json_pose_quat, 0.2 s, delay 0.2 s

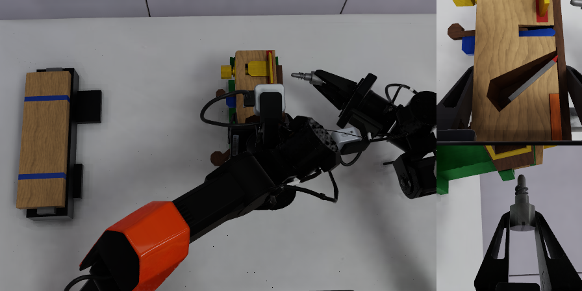R 444 -124 127, 60 80 -3, 18 -9 98, 22. L 366 -18 145, 76 0 -65, 0 -100 -1, 80. Camera 75 57 913, 30 0 -95, -2 -100 0
{"right": {"position": [0.444, -0.124, 0.127], "rotation": [0.152, 0.297, 0.655, 0.678], "gripper": 0.022}, "left": {"position": [0.366, -0.018, 0.145], "rotation": [0.002, -0.907, 0.003, -0.420], "gripper": 0.080}}

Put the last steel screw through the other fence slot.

{"right": {"position": [0.433, -0.116, 0.123], "rotation": [0.176, 0.230, 0.675, 0.679], "gripper": 0.000}, "left": {"gripper": 0.039}}
